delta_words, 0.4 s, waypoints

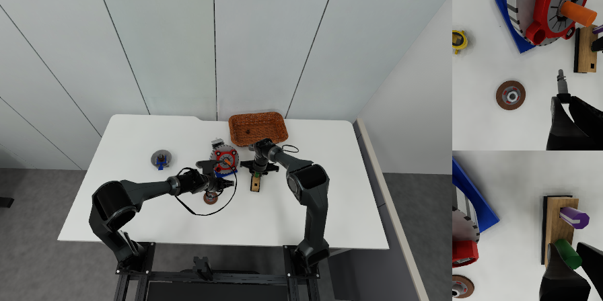R 158 950 463, 1 100 0, 99 -1 -14, 29. L -11 887 376, 35 89 30, 94 -34 -8, 16. Camera 1014, 1 85 52, 100 -2 0

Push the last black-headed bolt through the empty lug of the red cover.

R right 0 open 1 L left 1 up 27 away 34 tipnear 27 ccw 29 tipright 10 close 16
